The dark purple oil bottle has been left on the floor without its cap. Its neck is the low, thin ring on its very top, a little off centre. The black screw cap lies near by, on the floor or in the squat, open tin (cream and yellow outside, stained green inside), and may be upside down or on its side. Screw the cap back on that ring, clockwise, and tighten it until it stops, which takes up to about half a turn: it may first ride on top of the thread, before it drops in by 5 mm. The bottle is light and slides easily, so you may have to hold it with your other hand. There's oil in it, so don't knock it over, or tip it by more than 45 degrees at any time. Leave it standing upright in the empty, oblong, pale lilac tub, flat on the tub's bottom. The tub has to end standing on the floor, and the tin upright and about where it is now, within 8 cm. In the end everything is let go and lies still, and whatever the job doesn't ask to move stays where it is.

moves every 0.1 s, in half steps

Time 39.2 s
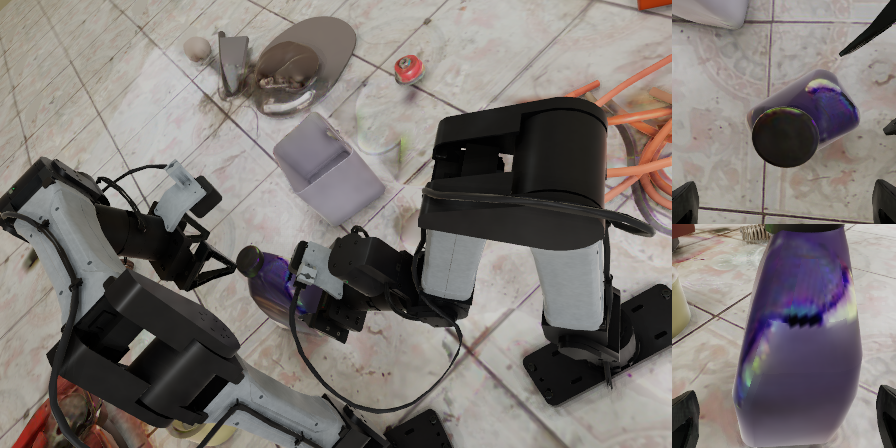C546 R404650343411530534535497594087 L383618350523593529563508423084

R481432533487514481490 L444430567564468461500
R494422532487516481493 L436432565563470463500
R501436527492514490500 L460440554553478471500
R499426530495516502500 L459434547553482475500
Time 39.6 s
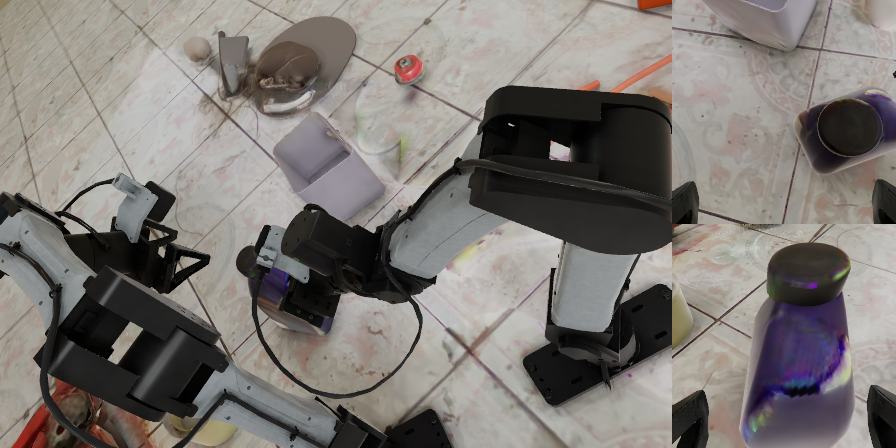C546 R401642344416543533535497594080 L373615354529583547574512433084

R496418533498516510500 L455430541552482477500
R489402534501516518500 L452430538551482479500
R476392539504514526500 L443434529551480479500
R471406540506514527500 L449434525548482480500
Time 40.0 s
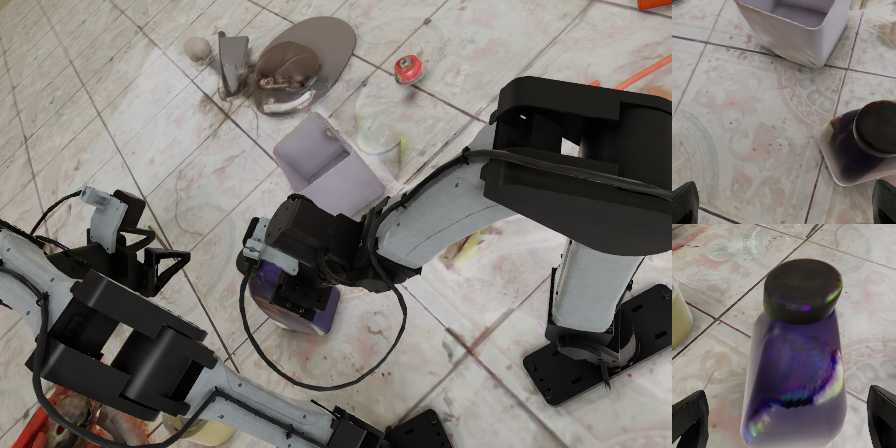C546 R400637345417546533536498593080 L364613354530574560579516441084

R471424540506514527500 L450432524548482482500
R473434536505514524500 L462436522544484485500
R475440535505514524500 L471442520539486487500
R475434535506514525500 L474444519534488489500
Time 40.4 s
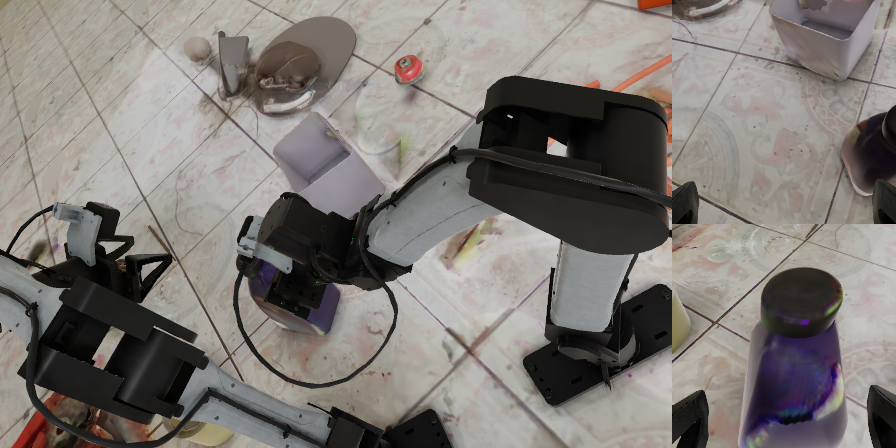C546 R398638346418547533536498593080 L357610353529566569583519448084

R477432536506514525500 L475450517532488488500
R477430536506514527500 L476452515529490489500
R477430536506514527500 L478452514526490490500
R477432536506514527500 L480452515526490490500
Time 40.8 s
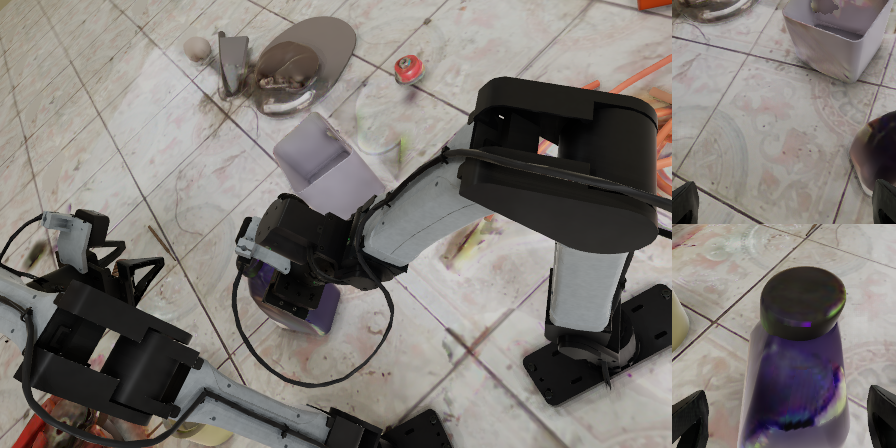C546 R397639346418548533536498593080 L354610353527564572585520451084

R477430536506514527500 L484452515526490490500
R479430537506514527500 L487454514525490489500
R479428537506514527500 L485456513524490491500
R480428535506514527500 L489458515522492490500
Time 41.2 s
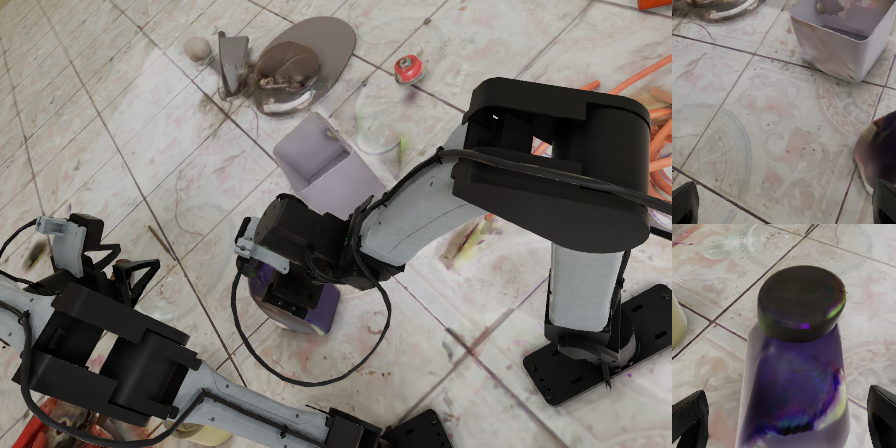C546 R397639346419548533536498593080 L352610352526562573586520452084

R481430533506512527500 L493456516522492490500
R481430533506512527500 L494456519522494490500
R483430532506512527500 L496454518521494492500
R483430532506514527500 L496454518521494492500
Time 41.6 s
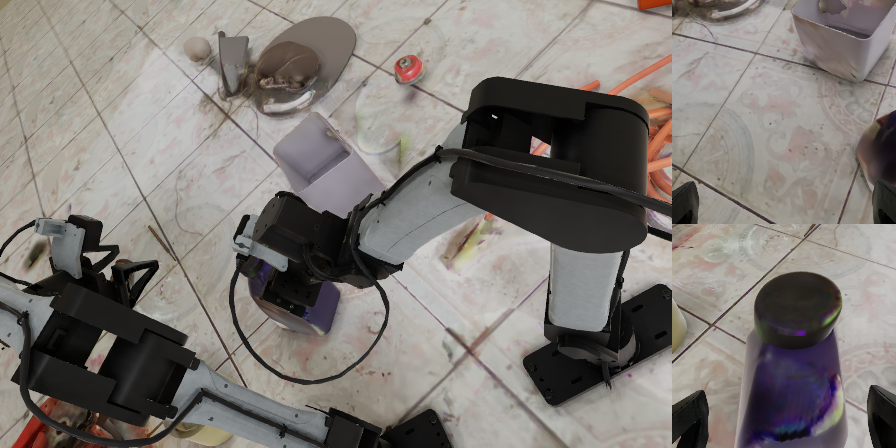C546 R396638347418547533537499593080 L351610352526562574586520452084

R483434528506512525500 L499456517522492490500
R487446520506508520500 L500458515520494489500
R493464515507506514500 L501466513518494490500
R498478510505504509500 L504472511514496493500
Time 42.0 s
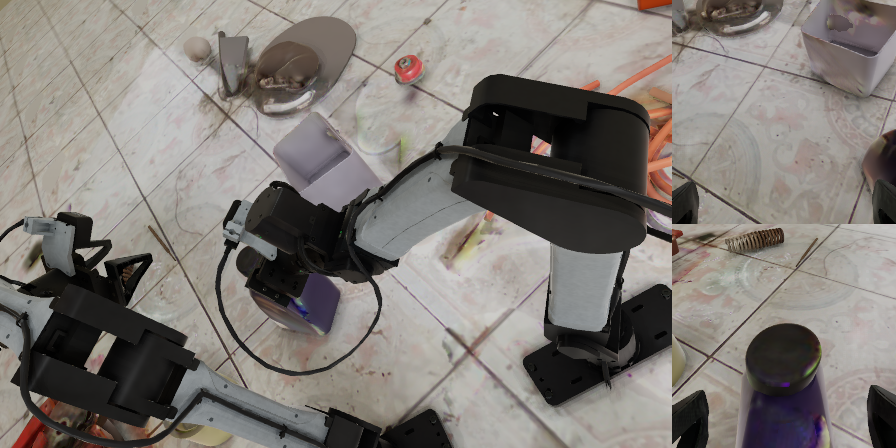C546 R394631350416539537540500592080 L351606353526557578587521456084

R500488504 L503482508509498495500
R502496501 L505488504
L504492500
L504496500
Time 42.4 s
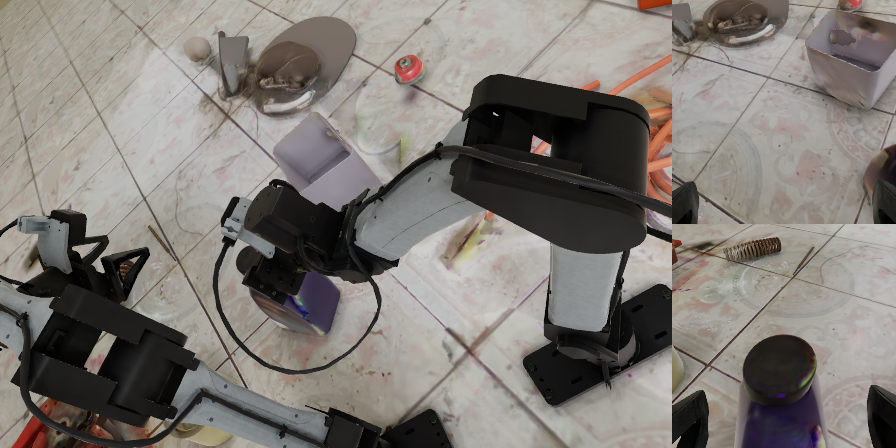C546 R394630351415537538541500591080 L351605354527553580588520457084

L503496497
L503498497
R503502499 L503498497
R501504498 L503498497
R501506498
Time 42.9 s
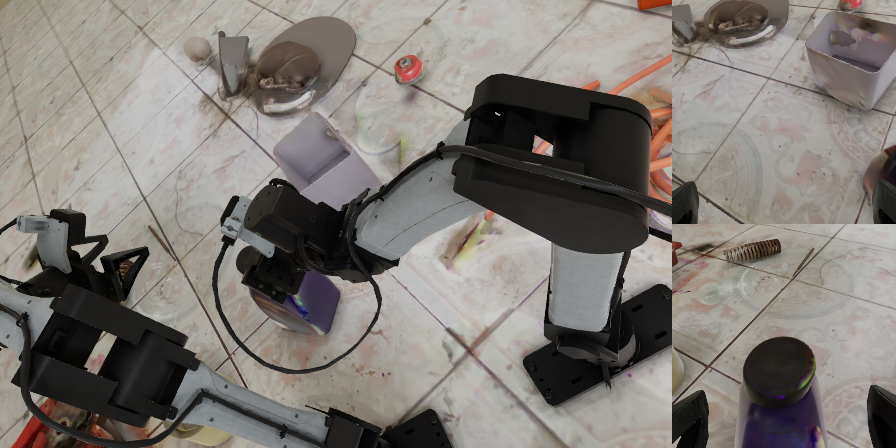C546 R394630351415537538541500591080 L351604354527553580588520457084

R501506498
R501506498
R501506498
R501506498
R501506498
R490504502500500500500
R480502504501502503500
R462514511
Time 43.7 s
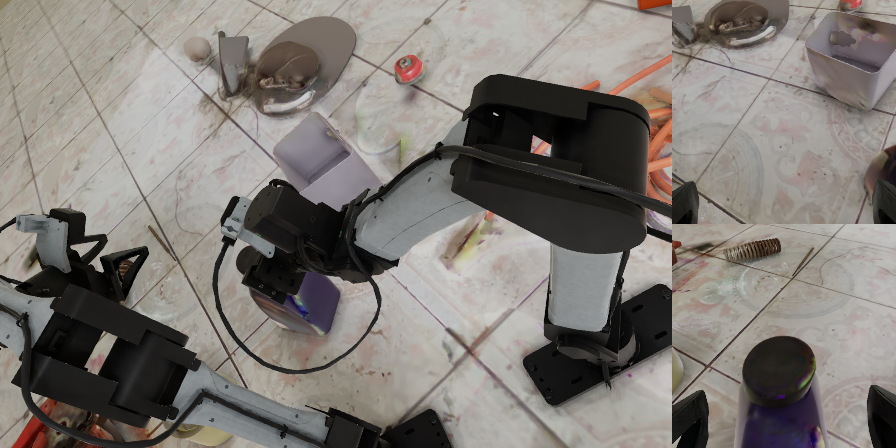C546 R394631351415537538541500591080 L351604354526553580588521457084

R444524517502502501500
R443520520502502501500
R450508519
R466492513501500507500
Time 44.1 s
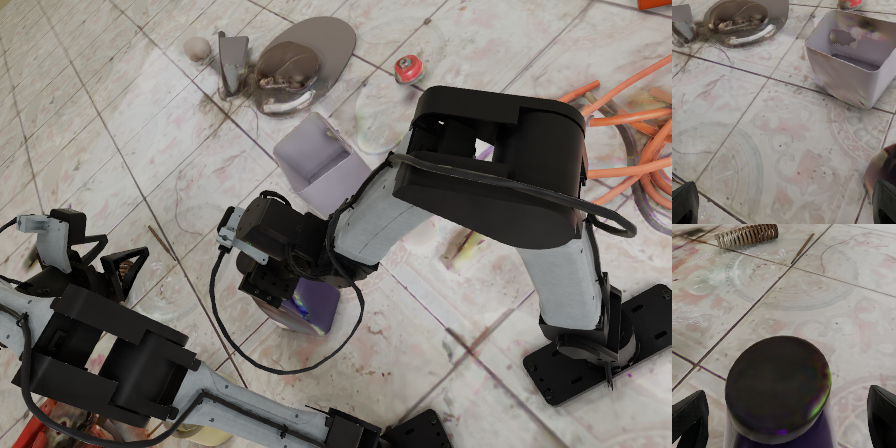C546 R388637353417540539542500591080 L351604354526554580588521457084

R476486509501500507500
R481486503502500505500
R484488502
R484490502500500504460
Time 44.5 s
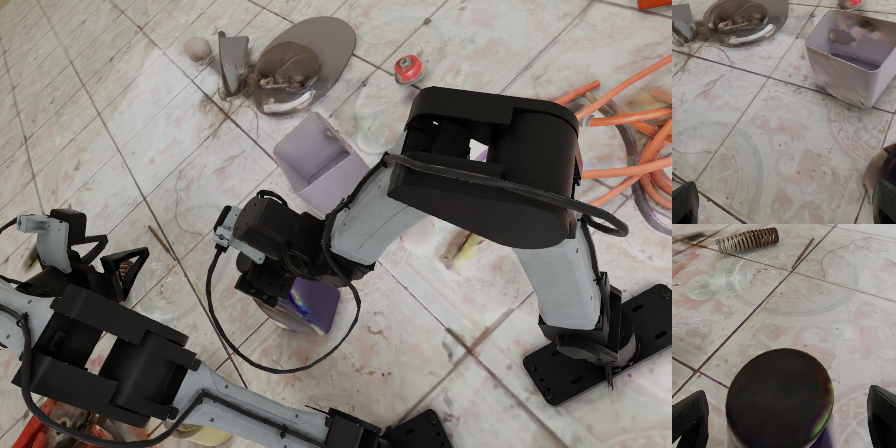C546 R386636354417539539542500591071 L351604354526554580588521457084

R486492502500500504460
R488494503500500504460
R493494501501500503473
R496494500501500503473
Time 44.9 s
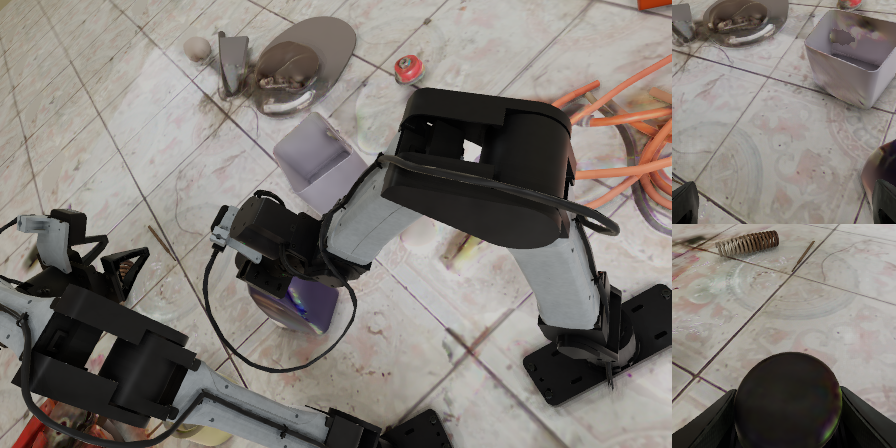C546 R385636354416539539542500591048 L351604354526554580588521457084

R496496500501500503473
R500502500499500497490
R504510500496500494490
R513496501496502489490
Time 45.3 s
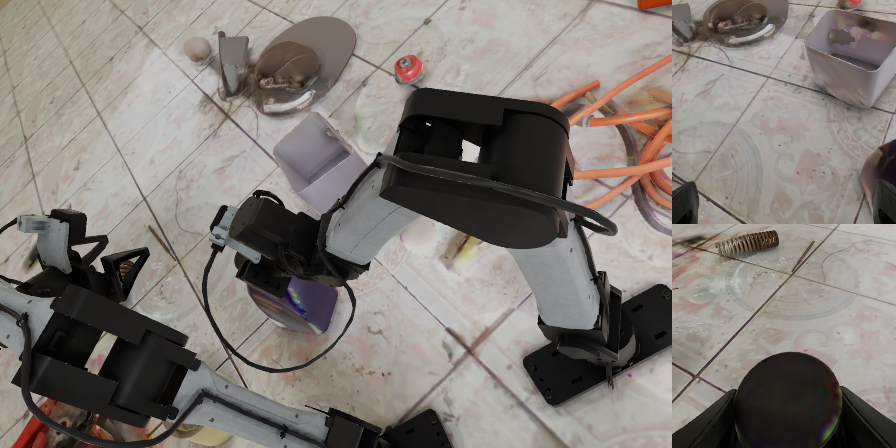C546 R385636354417539539542500591048 L351604354526554580588521457084

R521482503495506487490
R526444510495516487490
R532408517496526489490
R534366526502536496490
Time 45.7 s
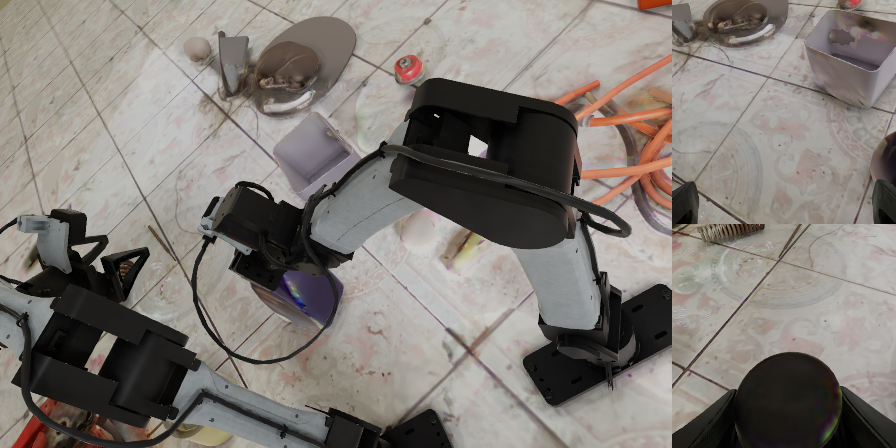C546 R387631357423547544549498587048 L351604354526554580588521457084

R531334529505540504490
R531336538506544507490
R538356548505548504490
R546380564504552502490
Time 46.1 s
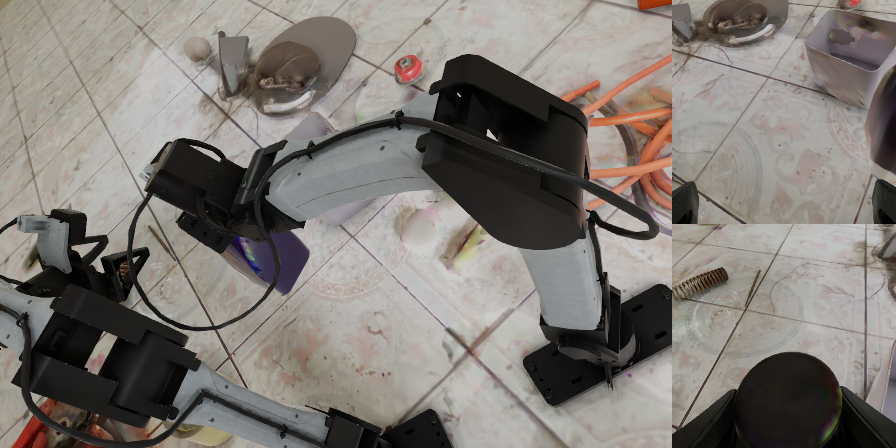C546 R387605363431541559565499576048 L351604354526554580588521457084

R546400573503552499490
R538422585500546500490
R536434595501540503490
R543456600502532501490
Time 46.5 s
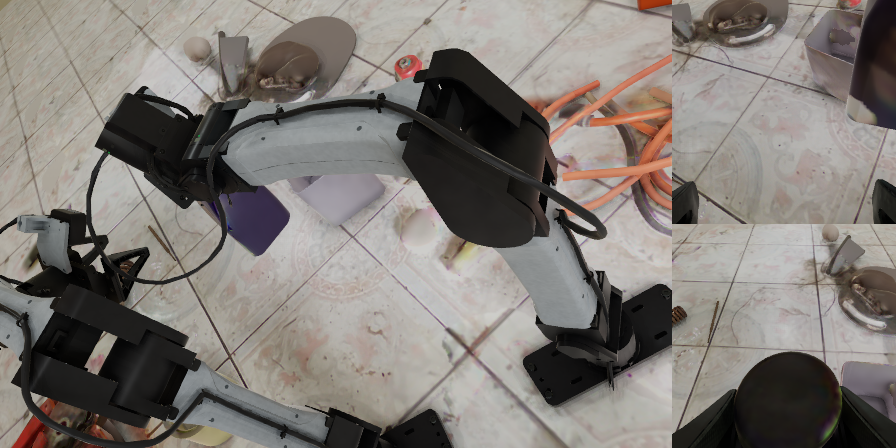C546 R389592376443540572579500562048 L351604354526554580588521457084

R546470597502528501490
R545480590500522500490
R538478585502520501490
R535472584503516503490
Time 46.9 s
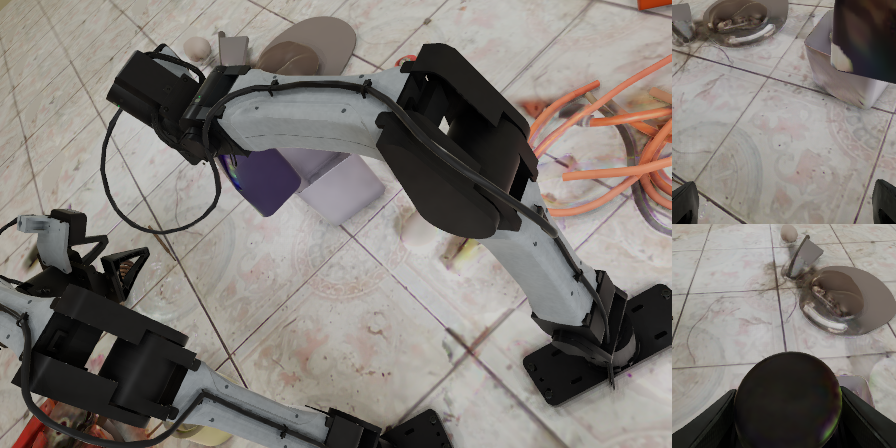C546 R395592392454541579586499551048 L351604354526554580588521457084

R531468582504514506490
R521470556504508506490
R518470557507506508490
R516472558509504509490
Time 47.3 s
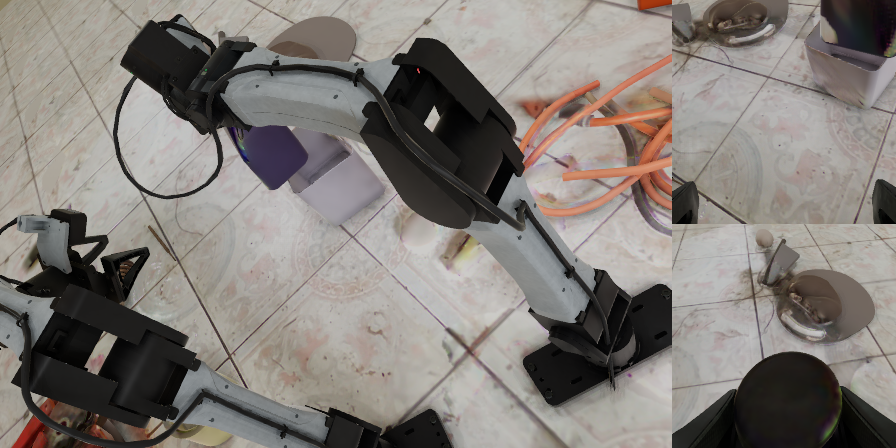C546 R399592403460541582590500544048 L351604354526554580588521457084

R514468566511504509490
R511462558512504512490
R512468542511502509490
R508474526511500509490
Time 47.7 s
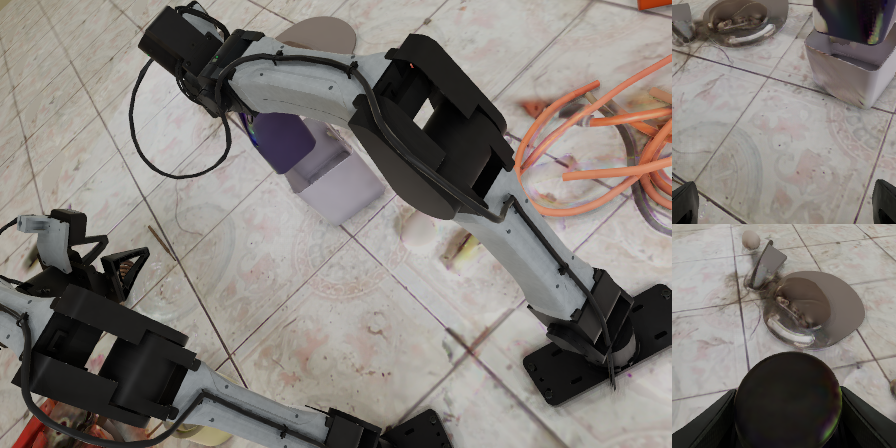C546 R402594412463541583591500541048 L351604354526554580588521457084

R508478521509500509490
R509486519508500506490
R510496518507500503490
R508502517505500502490
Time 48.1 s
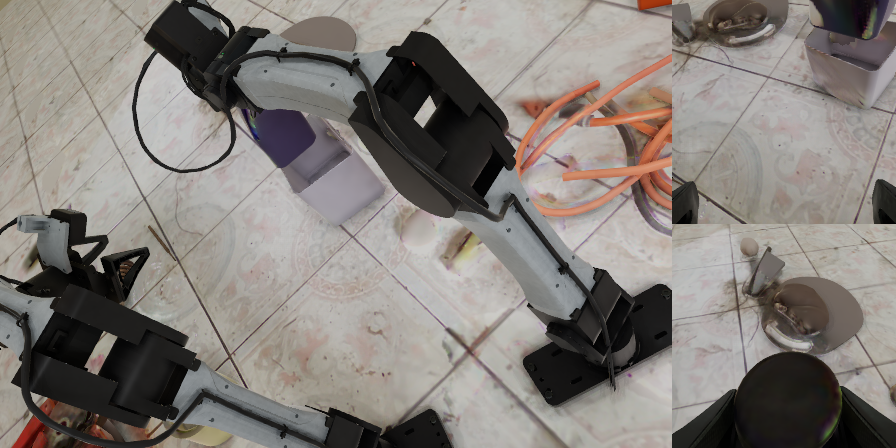C546 R403594414463539584592501540048 L351604354526554580588521457084

R506498511505500502490
R505496509505500502490
R505496504
R505500502504500500490
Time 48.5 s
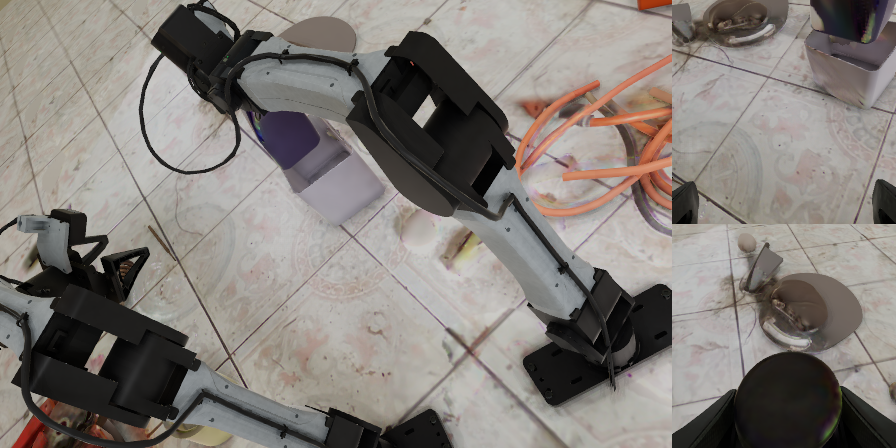C546 R403597415463540584592501540048 L351604354526554580588521457084

R505494502
R505484502505500502490
R505484502505500502490
R505484502505500502490
R505484502505500502490
R505484502505500502490
R505484502505500502490
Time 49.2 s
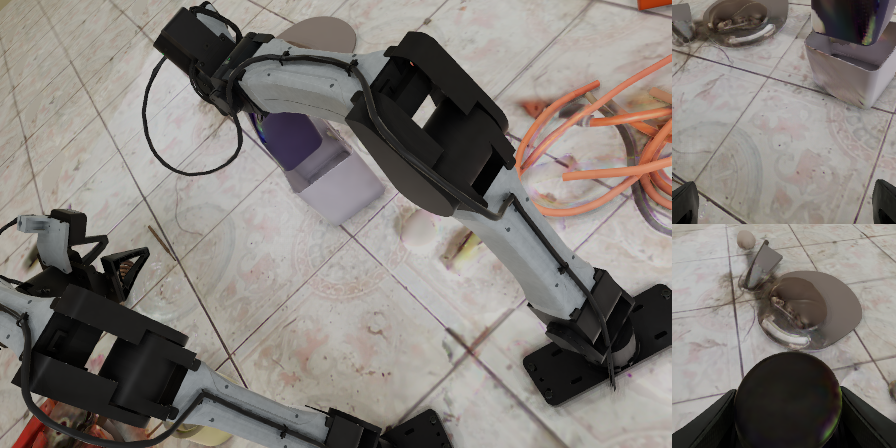C546 R403597415463540584592500540048 L351604354526554580588521457084

R505486502505500502490
R504486500
R503486497
R504484495
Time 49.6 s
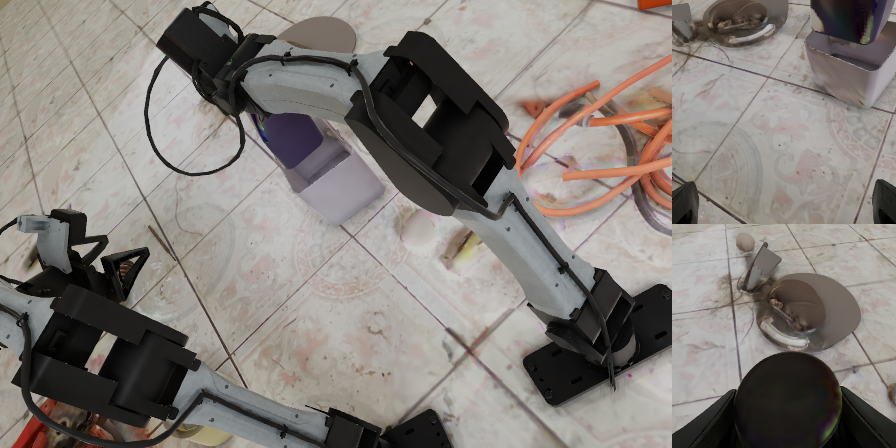C546 R403597416463539584592500540048 L351604354526554580588521457084

R504484495
R504486495
R504486495
R503488497
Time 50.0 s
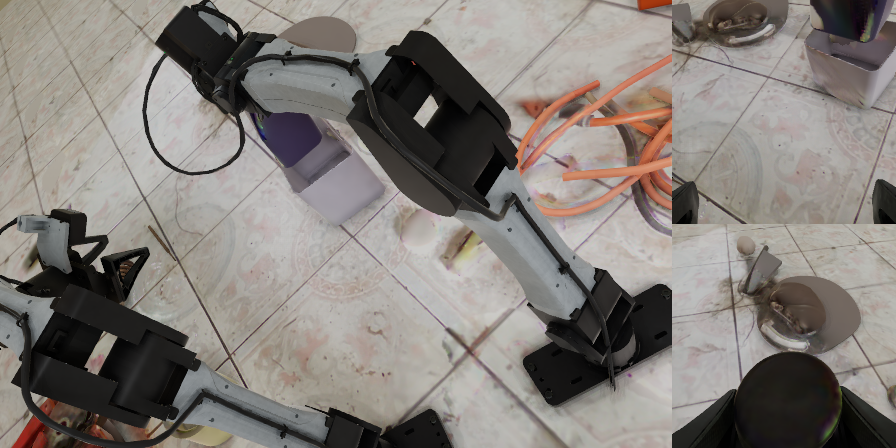C546 R403596416463538585592500540048 L351604354526554580588521457084

R502494496
hold
hold
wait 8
R499498502503498503490
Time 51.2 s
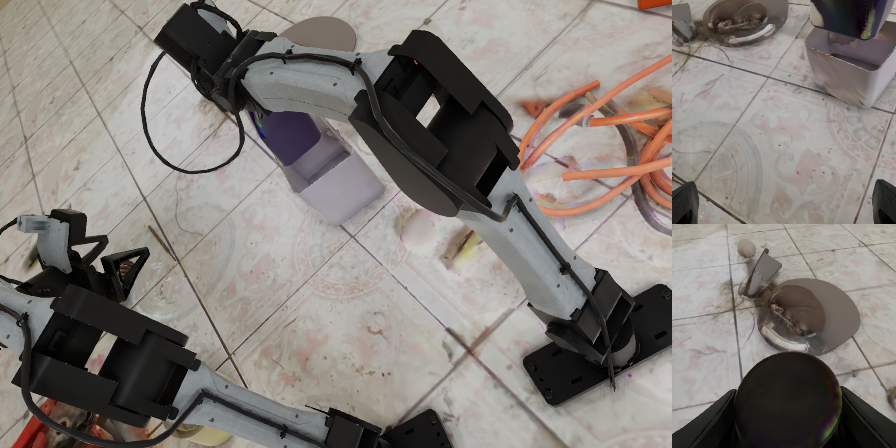C546 R404595416463538585592500540048 L351604354526554580588521457084

R497494503506498507490
R498506504507496508490
R500510504508496510490
R502528505508498510490
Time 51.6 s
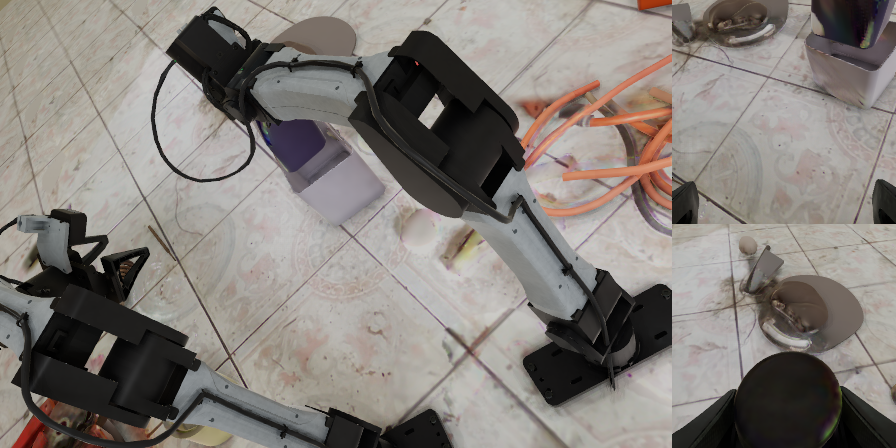C546 R404600415462537585591501541048 L351604354526554580588521457084

R499540508508498510490
R496552509509498509490
R493558510509498509490
R493536510509498509490
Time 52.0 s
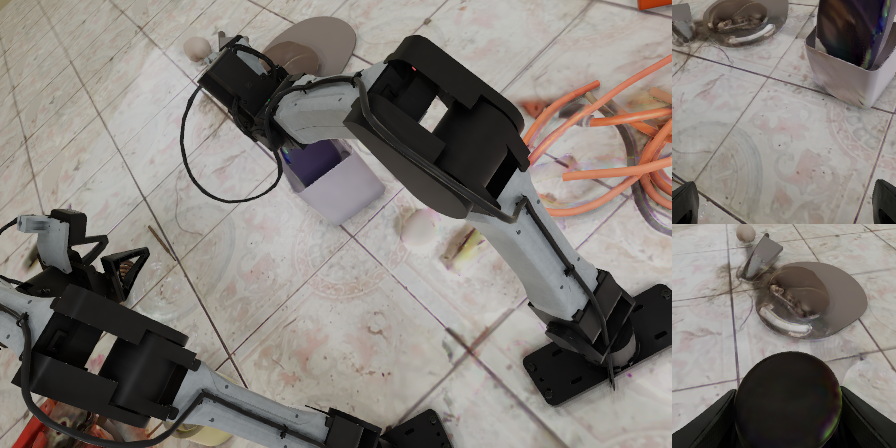C546 R405613415462537585591501541048 L351604354526554580588521457084

R491536511508498510490
R490542513507498508490
R491560511504498506490
R493582510500500500490
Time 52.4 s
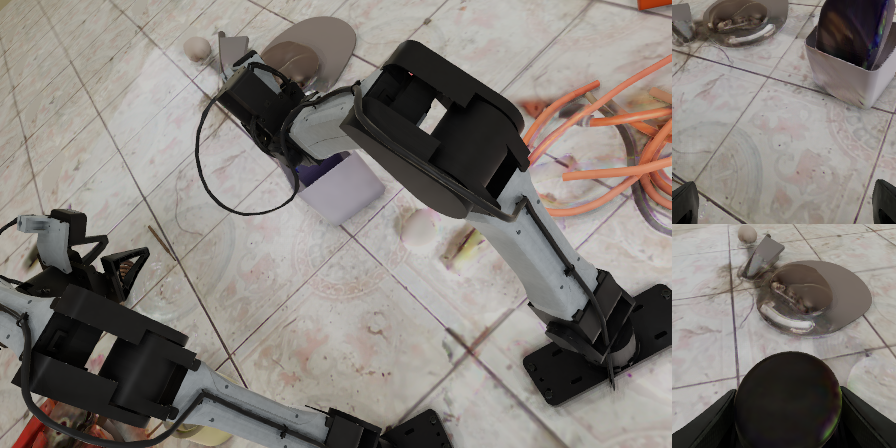C546 R405620415461534585591502541048 L351604354526554580588521457084

R493596510499500497490
R493580510
R494570508497500497490
R494556508497500497490
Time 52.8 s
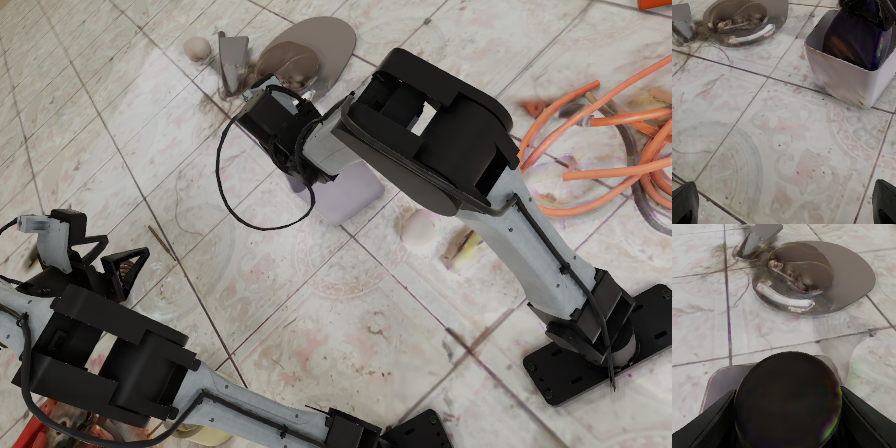C546 R405630414461537585591501541048 L351604354526554580588521457084

R494544508
R497544507
R497540507
R497534507
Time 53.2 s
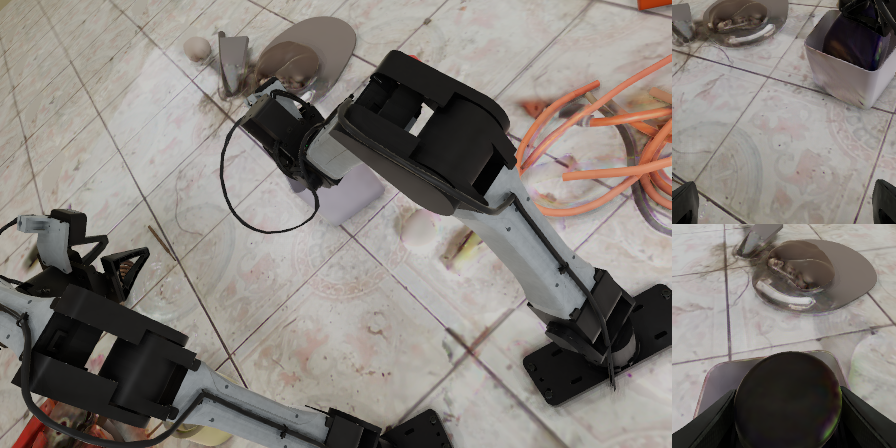C546 R405632414461536585591501541048 L351604354526554580588521457084

R497528507497500497533
R497528507497500497533
R497530507497500497526
R500540504493500492500
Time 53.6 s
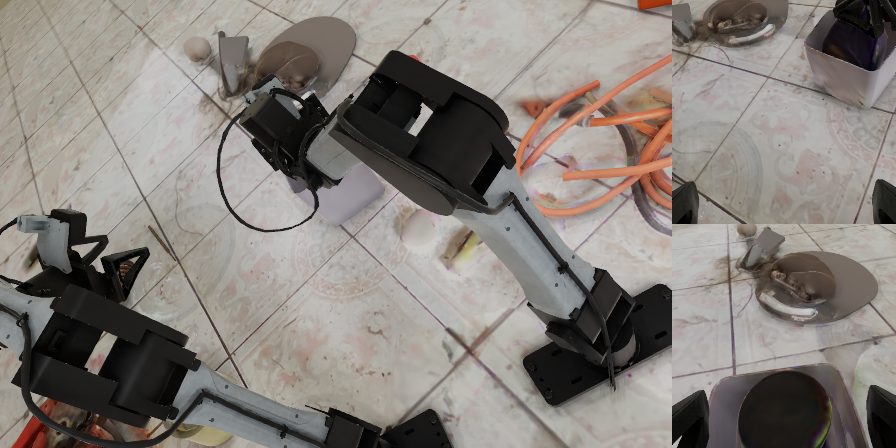C546 R404631415460533586591503541079 L351604354526554580588521457084

R502544501492500490500
R503536499492500490500
R506524496493500492500
R507520494493500492500
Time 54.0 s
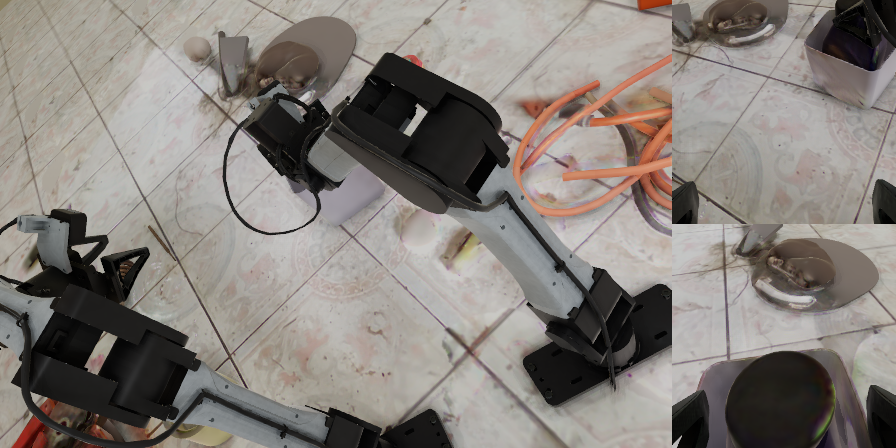C546 R404635416462536585591501541079 L351604354526554580588521457084

R515502481493502490500
R521486468493502490500
R524452452495500496500
R529416441502500501500
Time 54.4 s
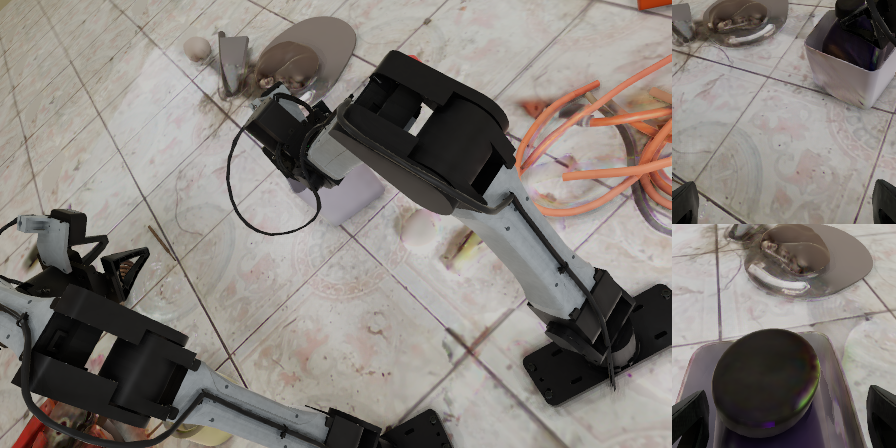C546 R407634413464541584592499540079 L351604354526554580588521457084

R521412444504500506500
R512432453504498506500
R509474469
R507502479
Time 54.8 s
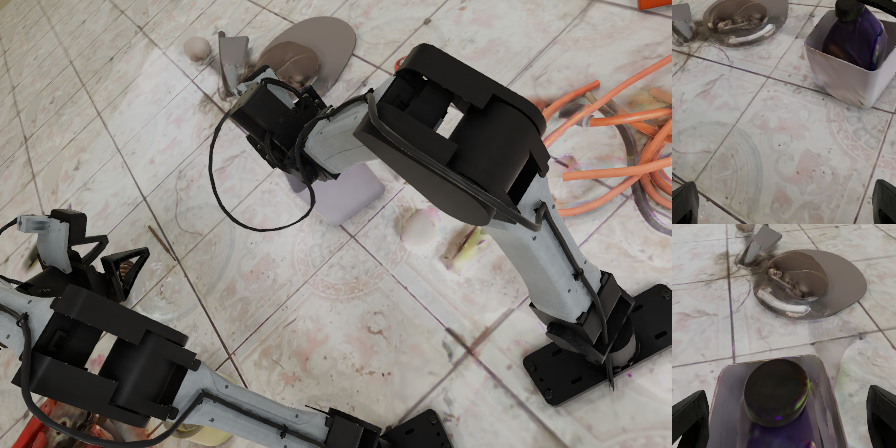C546 R409623409461536585591500541079 L351604354526554580588521457084

R506506481
R506502483
R505498485
R503498484
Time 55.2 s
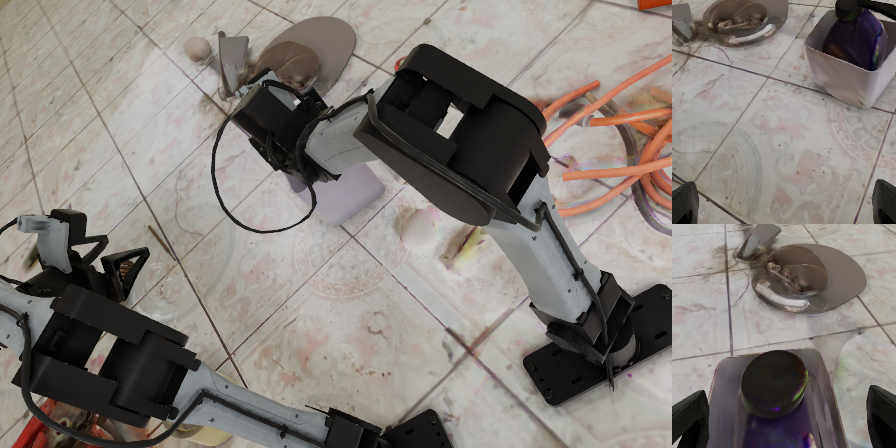C546 R409624408462538584591499541079 L351604354526554580588521457084

R502494486
R502490490
R502490495
R503496499
